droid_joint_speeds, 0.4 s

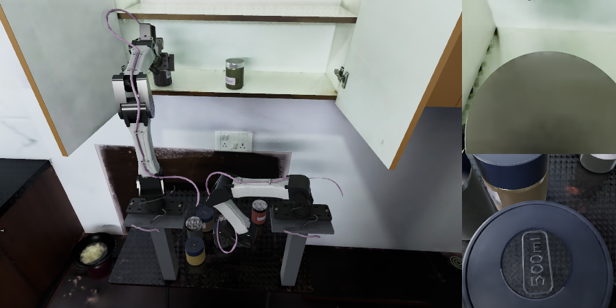R joints 78 192 65 77 35 32, 161 32 94, 67 40 -62, 53 -85 2, 85. L joints 7 94 105 -42 2 1, 471 315 789, 86 7 -51, 8 -100 0, 89. Camera -650 -41 1141, 81 4 -58, 5 -100 0

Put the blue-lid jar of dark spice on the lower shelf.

[-0.05, -0.87, -0.79, -0.10, 0.06, 0.05, 0.51, -0.02, -0.55, -0.53, -0.09, 0.03, 0.01, 0.00]
